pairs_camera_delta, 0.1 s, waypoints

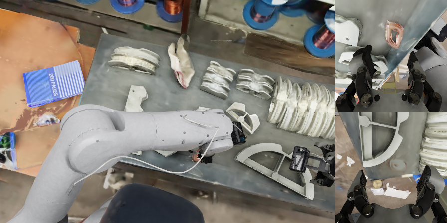R 450 160 946, -8 12 99, 30 -94 14, 107. L 112 125 1012, -1 30 95, 20 94 -29, 67. Camera 1213, 0 -24 -97

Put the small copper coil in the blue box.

R: position x=+2 y=-1 z=-3 rotation rx=+0.9 ry=-0.5 rz=+0.1 grip=+1 | L: position x=+12 y=+13 z=+11 rotation rx=-0.2 ry=+1.4 rz=+3.6 grip=-5
